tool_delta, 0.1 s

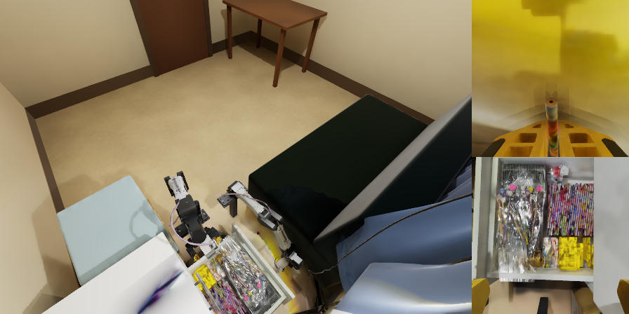R -124 1008 292, 31 88 -37, -77 0 -64, 94. L 372 1620 387, 26 97 -2, -55 16 82, 6. Camera 1636, 0 78 63, 100 0 0

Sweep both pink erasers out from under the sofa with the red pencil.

R500500500500500500500 L503503504500504501494
